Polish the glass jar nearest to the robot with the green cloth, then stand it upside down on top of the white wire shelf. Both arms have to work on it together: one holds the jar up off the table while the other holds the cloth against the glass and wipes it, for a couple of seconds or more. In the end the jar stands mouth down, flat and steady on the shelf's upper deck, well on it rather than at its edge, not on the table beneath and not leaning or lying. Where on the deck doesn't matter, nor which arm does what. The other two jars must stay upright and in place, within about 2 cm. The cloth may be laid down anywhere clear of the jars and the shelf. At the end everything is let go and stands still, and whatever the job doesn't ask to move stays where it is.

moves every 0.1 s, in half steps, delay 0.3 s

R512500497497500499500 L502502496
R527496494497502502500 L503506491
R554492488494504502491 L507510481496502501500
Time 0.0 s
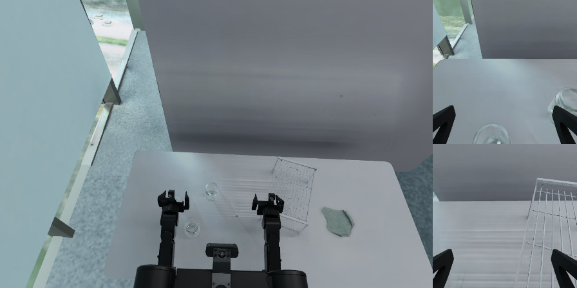C555 R568801384503537593600502496099e576812267 L457799388504535594600501496099e441812272

R578488484492506498491 L511516473494504502500
R566484487496506498500 L508514473
R563484486496504498500 L512514471496502501500
R564488484492502503500 L514512471496504501500
R586484481492506498500 L518514466496504501500
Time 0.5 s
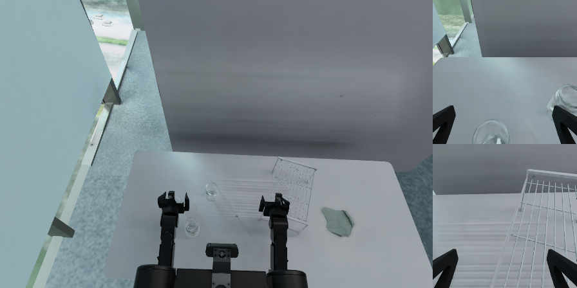C555 R579802381505544590600502494090e583811266 L457801385504536593600501495099e441812270

R563486486496506498500 L515512473
R554488488494504499491 L518512473496504501500
R560492481491502501491 L519512471496506501500
R586486481492506498496 L520514465496506501500
R565492485493506497500 L517512472
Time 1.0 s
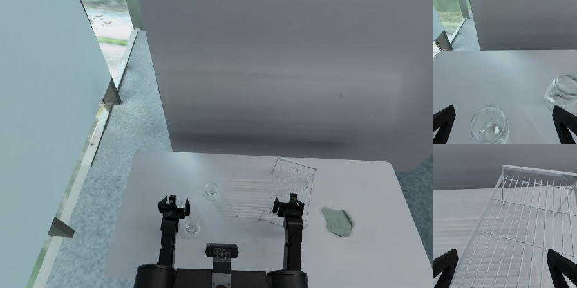C555 R591801378504551586600504493086e593807265 L459803381505538592600501494099e441812265

R558498485493506500495 L517510474496504501500
R564504481488504503495 L517510472
R586498478487506499500 L520514465494504499500
R567498481492506498500 L519514471494504499500
R560504481490506499500 L518508473
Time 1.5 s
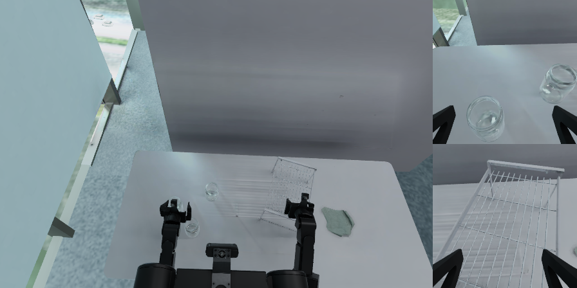C555 R606798375505557582600504491077e601803263 L461805376507541591600502492099e441811260

R563508479488504503500 L519510471497504499500
R585502476487506499500 L521516464493504500500
R567500481492506498500 L515512473494504499500
R560506481491506501490 L517506474497504499500
R565510478488504503490 L518510469496504501500
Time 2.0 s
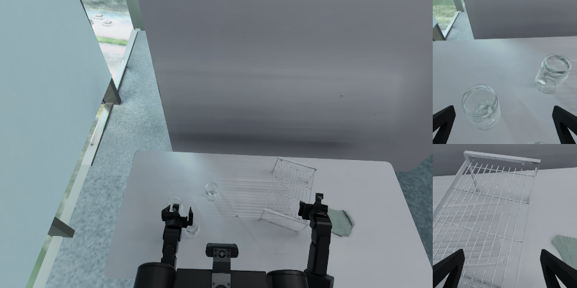C555 R622796371507563577599503488077e611797262 L463809370508544589599501490099e441811255

R586506474484506501500 L520514462494506499500
R563502482490506499500 L515510473
R552520484490506499495 L515508473497504499500
R553538481485504503495 L521510467494504499500
R559544480483506504500 L520516462493504500500
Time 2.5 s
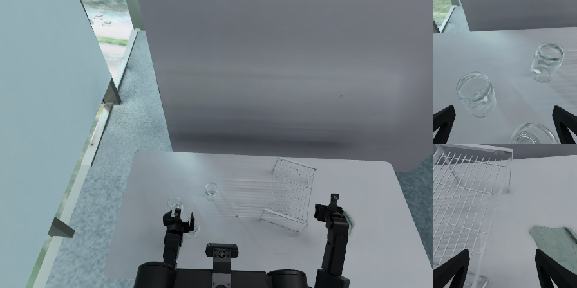C555 R637795367509570571599501486066e619790260 L465811365510547588599501488099e441809250

R555550482487508502494 L520514465494504499500
R542564484485506503494 L518512466496504501500
R538578482483506504500 L520512465496504501500
R537578483482506502494 L521512464494504499500
R535580484482506502494 L520512465494504499500
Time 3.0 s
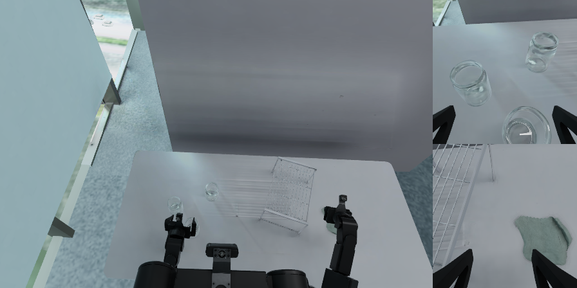C555 R647805365509577564599502483056e623787260 L467814360512549586599501486099e442808245

R531574489484504501500 L518510466496504498500
R525554490488504501500 L515508473
R522536497493504500500 L515506476497504499500
R521528503494504499500 L514504478
R520530501493504500500 L514504478496504501500
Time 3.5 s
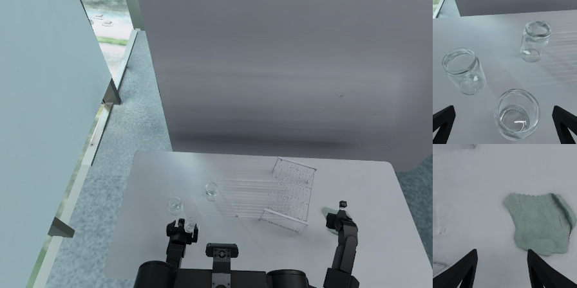C555 R653822361510584553598501480050e624786261 L470817354513552584599500484099e442806240

R516526502 L513506479
R516518502497502499500 L512500485
R514514500 L510502483
R512510504497502499500 L510502483
R511510502 L510502483
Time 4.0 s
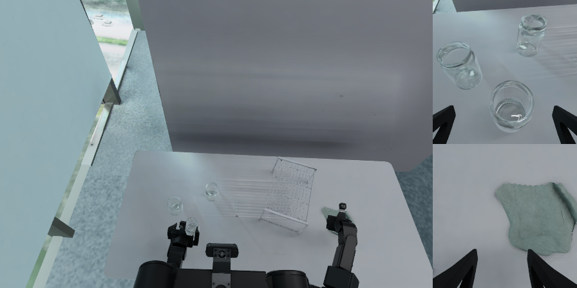C555 R656831360510587548598501478050e625785263 L471818351515553583598501482099e442805237

R511508505 L512502485
R513508501497502499500 L512502485497502499500
R511506502 L510502486
R509498506 L508500490
R506494506 L508500490
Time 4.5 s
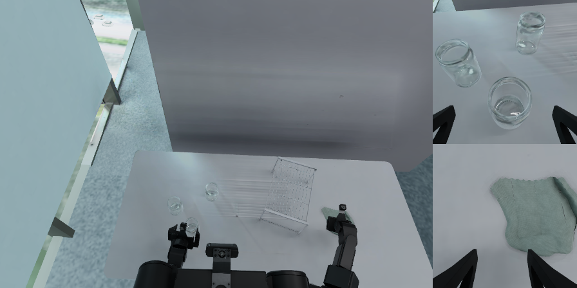C555 R658835360510588546597501478050e625785264 L472819350515554583598501482099e442804236

R505494504 L508500490
R506494506 L508498490
R505496504 L504500492
R502498503 L502498496
hold
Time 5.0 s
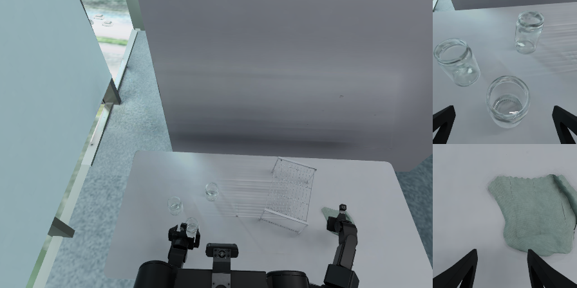C555 R658835360510588546597500477050e625785265 L472819349515554583598501482099e442804235

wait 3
R502508503 L502508503
R503516508 L504516509
R506534513 L506536520
R507548517 L507554529
R506562516 L507568536496502501500
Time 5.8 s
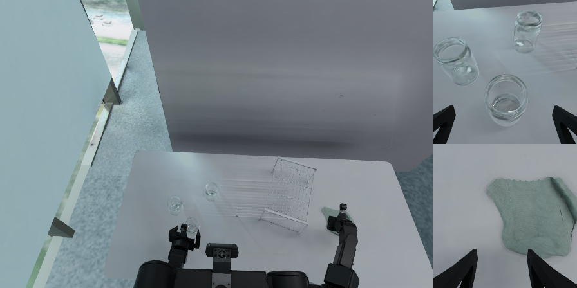C555 R659836361511588546597500477050e625785267 L473818349516553583598500482099e443804236

R502564511 L508560540
R502558506497504502500 L506552537
R496540501 L504534524
R486536500 L503528522
R485536503 L502524525
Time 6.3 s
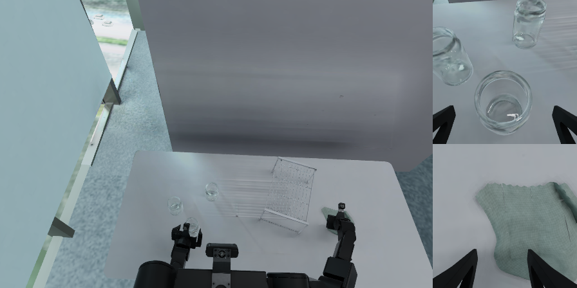C555 R664846366514588546597497477050e626784274 L475830353516554583598500481099e444806239

R485536503 L503526527
R485532503 L503524522
R487528502 L502520521e491508526
R487526502 L502518521e491508526
R484528501 L500516522
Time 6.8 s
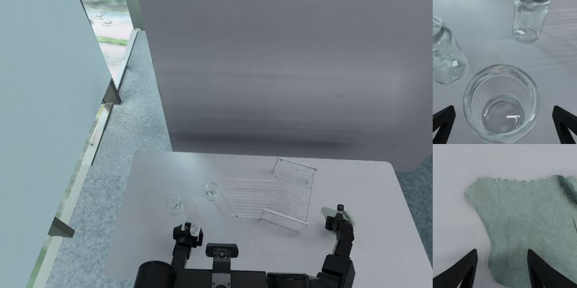C555 R664851366513588546597498476050e625785277 L475836355516555582598500481099e444807242

R482528502 L494516523
R482524502 L493514522
R485516503 L492510517
R485512503 L493506514
R485510503 L493504514
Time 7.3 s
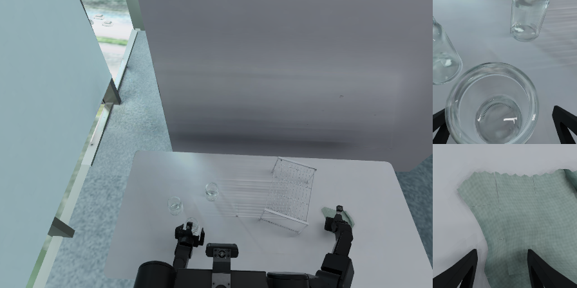C555 R664855366514588546597498476050e625785279 L477839357517555582598499480099e444808244

R485510503 L493504514
R485510503 L493502514
R487508502 L493500512
R493504500 L492502506
R496502501 L494504502
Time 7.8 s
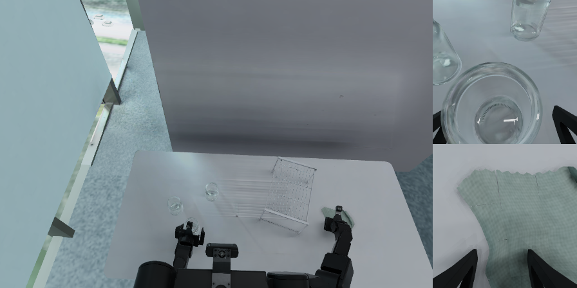C555 R664856366513588546597498476050e625785279 L477839358517555582598499480099e444808245

R496502501501500502460 L497500502500500500460
R496502501501500502460 L499498503502500499460
R497502499498500501464 L498498501500500500460
R499502498498500501485 L498500501500500500472
R502502496500500500492 L498498501500500500472
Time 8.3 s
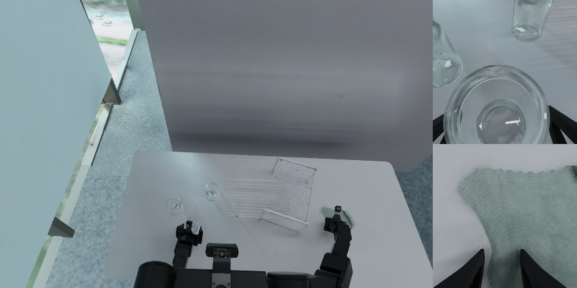C555 R663856366512588546597499476015e624785280 L476840359517554582598500480073e443808246

R503502498500502500492 L497500499500500500472
R502502496498502501492
R502502496
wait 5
R500486500503500498492 L500486500501500497490
R500472500506500498492 L500472500501500494490
R496442501512498497492 L503442501502502489490
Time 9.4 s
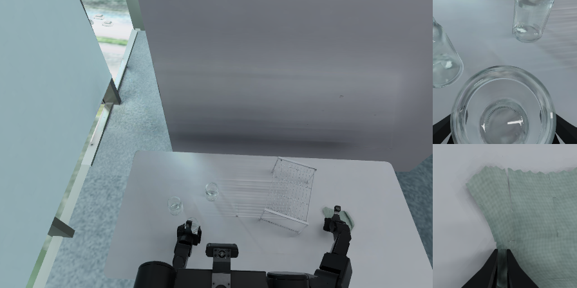C555 R662856366512588546597499476008e624786279 L476840359517554582598500480073e443808246

R494418502517498493492 L501410502508500483490
R493388507525496490492 L496382508515498480490
R490368514529494490492 L497380507513500477490
R488362511528494488492 L503396512512500475490
R485362510528496488492 L504410517515498473490
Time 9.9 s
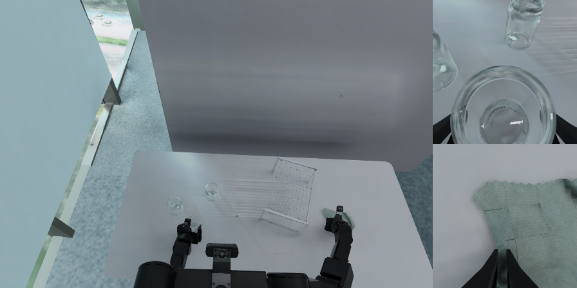C555 R661845365513584552597501475008e624787272 L478828359525552581597486479074e442808246

R481378508525496490492 L508432523514500474490
R476396507520494491492 L510446525512500478490
R473410503519494492492 L508456523510498479490
R481440501513496494492 L506468516508496487490
R474444501511496495492 L510472515507498486490
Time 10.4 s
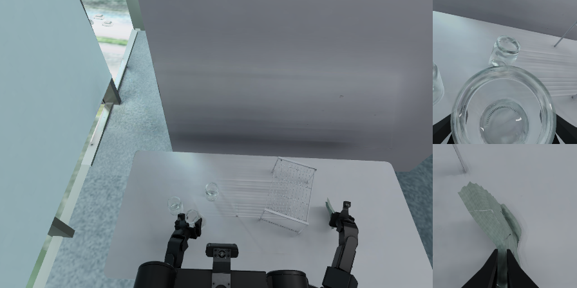C555 R658820367516573566597500476008e623787262 L480814361537542583591467476074e442809247

R464440500512496497492 L517468518509498477490e512506514
R455422501518494495492 L516466523509498477490
R468442502514496496492 L513478515505500487490
R467446501512496497492 L514480514504500485490
R461438500512496497492 L518476517504500478490
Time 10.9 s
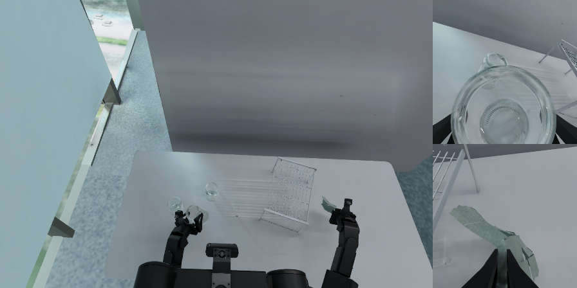C555 R653805367517565574597500477008e622788259 L482807364542531585586455474074e443810250

R451422502518494495492 L519470521508500476490
R462442501514494496492 L511476517506498484490
R464446497512496497492 L508482516504498485490
R462438497514498496492 L512476518505498479490e508504516
R451420499517494493492 L516470523506498477490e510506522
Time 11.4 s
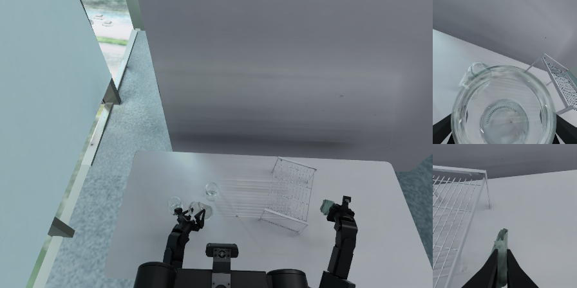C555 R645791368517556581598499480008e619790258 L486802367548521585577444471074e444811253

R462440501513494494492 L514478514506500484490
R462442501514496496492 L518480512506502484490
R453434502515496497492 L523478513504502478490
R443420505519492497492 L523472520506500477490
R434428506519490497492 L524466522508500473490e515506526
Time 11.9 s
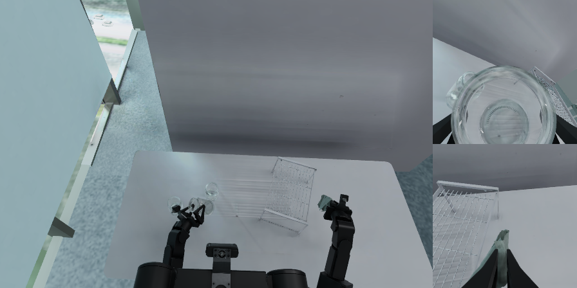C555 R639781367517552584598499480008e617791258 L487799370550511586568433469074e445811256

R423446504513490498492 L522468522508500473490e509506528
R425458502512490499492 L527474515505504479490
R418466504511486498492 L524476515505504479490
R419476501507488500492 L524472518506502477490
R410480503506486501492 L527470518506502477490
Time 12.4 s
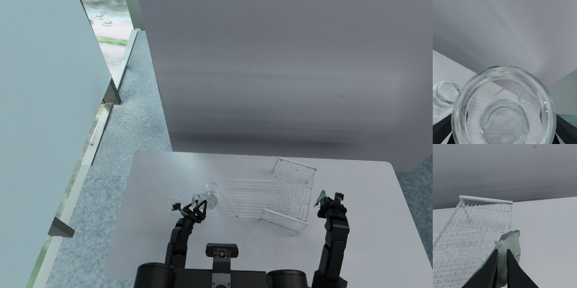C555 R625770368512543589599502486008e614794261 L490793375551497586553422466074e447812260

R436480502506490498492 L522476512505500482490e503502522
R440478500506490498492 L521478513505500482490e496502522
R430484499506490501492 L527476511507506481490
R410482503508486502492 L521474517507504481490
R435482500506488501492 L518480512505502487490
